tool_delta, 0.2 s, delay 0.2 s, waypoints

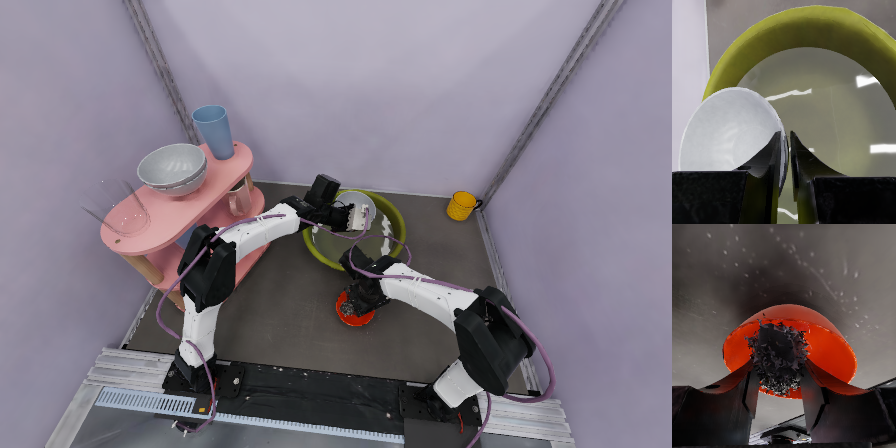R 72 774 304, 3 98 18, 41 15 -90, 36. L 79 668 516, 83 54 15, -16 47 -87, 7. Camera 827, 2 79 62, 100 -2 0

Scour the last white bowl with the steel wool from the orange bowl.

R499509511497500499464 L500499500500499500493
